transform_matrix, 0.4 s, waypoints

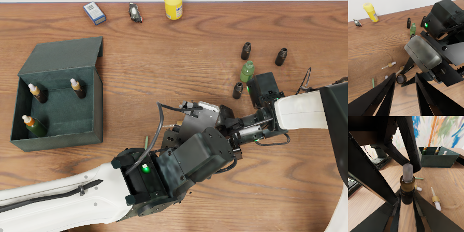R 243 -10 85, -22 94 -25, 97 22 -2, 22. L 240 -16 141, 70 -25 -67, -34 -94 0, 39. Camera 6 -4 711, 44 7 -90, 5 -100 -5
right matrix: -0.036 0.974 -0.223 0.243 0.246 0.225 0.943 -0.010 0.969 -0.021 -0.248 0.085; gripper: 0.022
left matrix: 0.628 -0.336 0.702 0.240 -0.222 -0.942 -0.252 -0.016 0.746 0.002 -0.666 0.141; gripper: 0.039

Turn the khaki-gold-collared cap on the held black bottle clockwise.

right matrix: -0.036 0.974 -0.223 0.244 0.246 0.225 0.943 -0.010 0.969 -0.021 -0.248 0.085; gripper: 0.010
left matrix: 0.637 -0.296 0.712 0.242 -0.203 -0.955 -0.215 -0.008 0.744 -0.007 -0.668 0.131; gripper: 0.038
